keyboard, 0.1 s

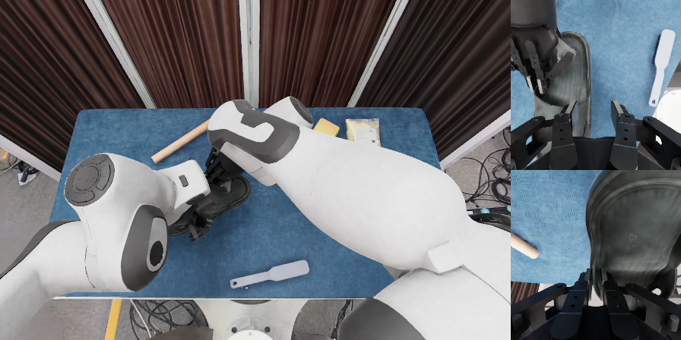R -133 737 284, -67 72 -17, 25 0 -97, 9. L -124 658 178, 24 96 13, 45 1 -89, 40. Camera 883, -1 92 39, 100 1 0

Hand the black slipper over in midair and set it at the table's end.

R> x8
